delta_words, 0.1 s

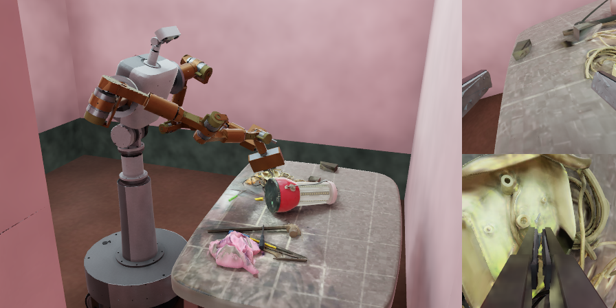R 208 836 1985, 35 87 35, 94 -33 -12, 2. L 214 755 2183, 87 36 -33, -44 29 -85, 84. Camera 872, 0 34 94, 100 0 0

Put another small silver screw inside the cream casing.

R left 1 up 1 away 1 tipaway 0 close 2 L right 1 up 2 tipaway 0
